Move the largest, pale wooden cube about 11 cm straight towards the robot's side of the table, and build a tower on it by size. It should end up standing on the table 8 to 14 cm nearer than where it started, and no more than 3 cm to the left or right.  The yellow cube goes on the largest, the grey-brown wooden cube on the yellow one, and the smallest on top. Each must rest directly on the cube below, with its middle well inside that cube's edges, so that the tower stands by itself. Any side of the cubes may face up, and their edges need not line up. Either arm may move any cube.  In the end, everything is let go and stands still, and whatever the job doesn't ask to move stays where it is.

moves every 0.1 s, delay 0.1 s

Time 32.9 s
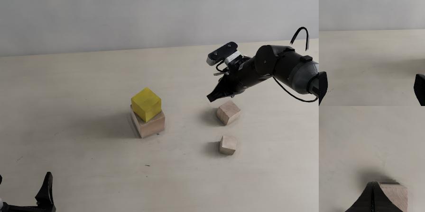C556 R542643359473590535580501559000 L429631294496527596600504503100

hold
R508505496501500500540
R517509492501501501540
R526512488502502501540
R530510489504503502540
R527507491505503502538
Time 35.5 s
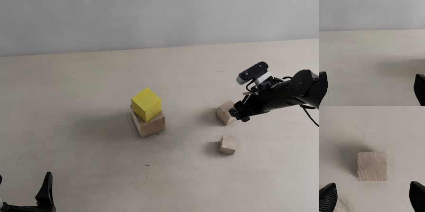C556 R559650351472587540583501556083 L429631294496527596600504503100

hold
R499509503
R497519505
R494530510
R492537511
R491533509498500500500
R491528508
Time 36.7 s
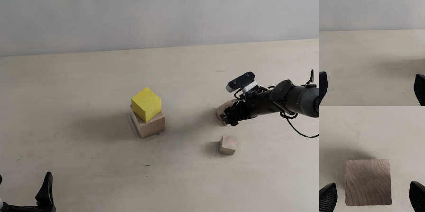C556 R557666357473587540584501554083 L429631294496527596600504503100

R494508505
R493509505
R493510506
R493511505
R494508504
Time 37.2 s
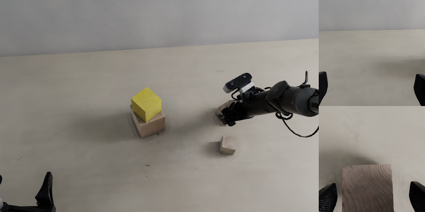C556 R556669358473587541584501554083 L429631294496527596600504503100

R495505503
R495503502499499500490
R496503502499499500490
R496504501499499500481
R495504500499498500481
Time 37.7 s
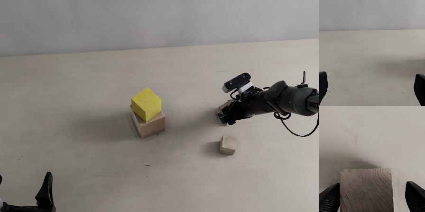C556 R555669359473587541584501554067 L429631294496527596600504503100

R496503499499498500481
R497502500500499500481
R499501500500499500481
R499501500500500500481
R500501499500500500490
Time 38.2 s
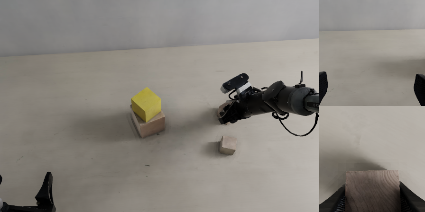C556 R555670359472587540584501555049 L429631294496527596600504503100

R500501499499500500490
R500501499499500500490
hold
hold
hold
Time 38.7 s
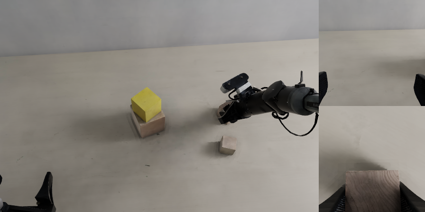C556 R555670359472587540584501554049 L429631294496527596600504503100

R497489499
R495477499
R490459499500499500490
R486443501502498500490
R479435501503497500490
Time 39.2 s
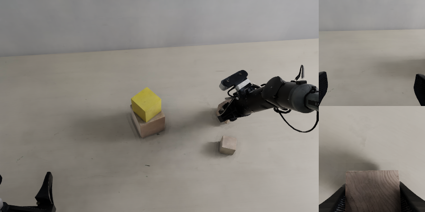C556 R552664358472588538583502555049 L429631294496527596600504503100

R474434500502497500490
R465439498502497501490
R459443497501497501490
R458454497501497501490
R460462497
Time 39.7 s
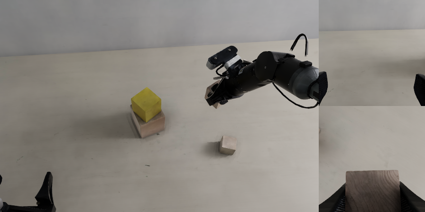C556 R539643358470588536580502560049 L429631294496527596600504503100

R464469497502498500490
R463474497
R461478498502498500490
R460482498501498501490
R460484498501498501490
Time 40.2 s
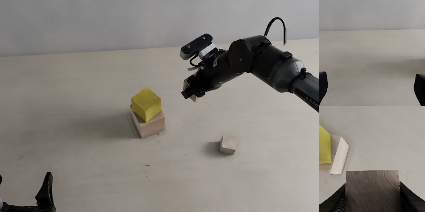C556 R520632356469588536577501564049 L429631294496527596600504503100

R459485498500498501490
R460485499501498500490
R459487498
R459489498501499500490
R461490498501499501490
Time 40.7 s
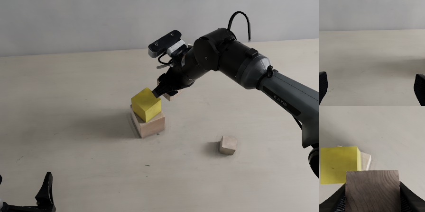C556 R505629354468588535575501566049 L429631294496527596600504503100

R473492499
R480499500
R484503501
R485505501
R485503501502499501490
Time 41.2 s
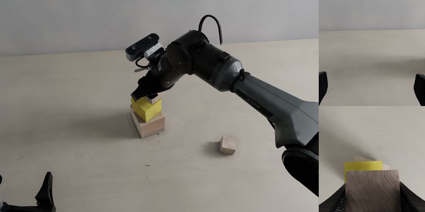C556 R494631352469589533574501567049 L429631294496527596600504503100

R486500502502499502490
R490496504503500502490
R494496505503500503490
R496497505503500503490
R497499505504500503490
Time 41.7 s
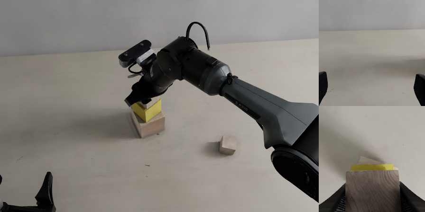C556 R491634351469590532574501568049 L429631294496527596600504503100

R498502504503501502490
R498503503502501502490
R499501502
hold
hold
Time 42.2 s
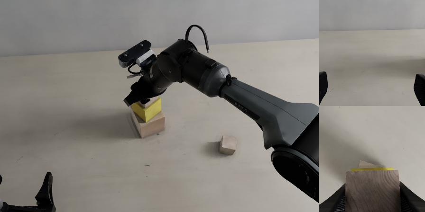C556 R490635352468588534574501567049 L429631294496527596600504503100

hold
R500501500501500500530
R501501500500500500530
R500499500500500500520
R499496501
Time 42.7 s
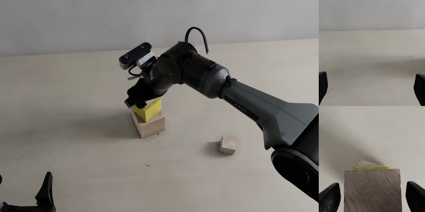C556 R490636352468589534574501567077 L429631294496527596600504503100

R499496501
R499496501
R499496501
R499497501
R499498500
R500499500
hold
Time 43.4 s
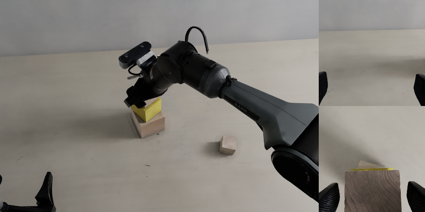C556 R490635352468588534574501567078 L429631294496527596600504503100

R504489496
R507479491
R517467483500498500500
R526460477500497500500
R535477476499494500500
R541496478499492499500
R541511482498492499500
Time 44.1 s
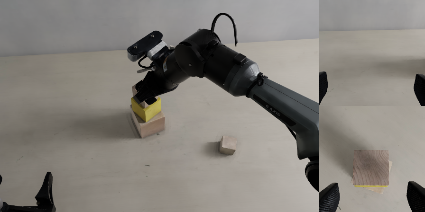C556 R500623345465587534570501571078 L429631294496527596600504503100

R539517486499491499500
R537518488500490501500
R536518489500490501500
R536518489501490501500
R537519488501489501500
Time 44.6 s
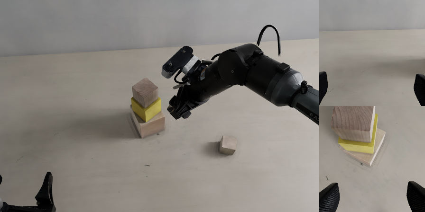C556 R514630341462588528561501579078 L429631294496527596600504503100

R536519488501489501500
R536519488500489501500
R536519488500489501500
R535519488500489501500
R536519487500489501500
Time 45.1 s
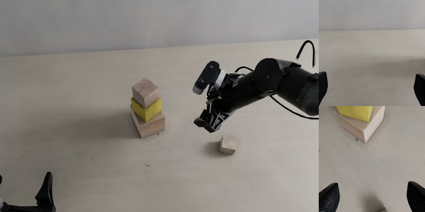C556 R529637337457588522548502588078 L429631294496527596600504503100

R536520485500489501500
R535520484499489501500
R535520482499489501500
R533519482498489501500
R529518483498491502500
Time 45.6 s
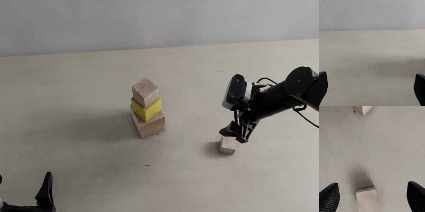C556 R545645334455587518536499593078 L429631294496527596600504503100

R522514485498493502500
R517514486497494502496
R513513487496495502500
R511512488496496502500
R509511488496497502500
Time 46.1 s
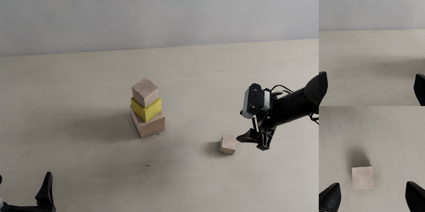C556 R554649332454587516528498596075 L429631294496527596600504503100

R507510489496498502500
R505510489496498503500
R505510489496498503500
R505510489496498503500
R504509489496498502500
